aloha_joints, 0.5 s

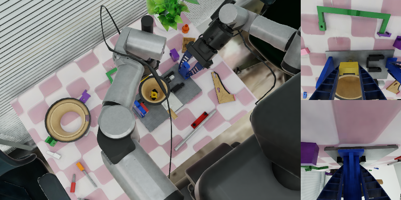R joints -41 -40 36 -52 -105 70 -12, 389 -128 51, -4 71 -71, -100 -5 0, 32. L joints -85 23 -76 -56 83 80 36, 443 25 129, 0 0 -100, 5 -100 0, 38. Camera 153 208 1120, 20 -15 -97, -59 -81 0
[-1.486, 0.402, -1.321, -0.978, 1.455, 1.393, 0.623, 0.37, -0.721, -0.692, 0.630, -0.905, -1.831, 1.228, -0.211, 0.31]

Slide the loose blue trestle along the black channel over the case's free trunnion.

[-1.486, 0.404, -1.322, -0.981, 1.454, 1.393, 0.621, 0.00, -0.717, -0.672, 0.640, -0.934, -1.812, 1.200, -0.177, 0.00]
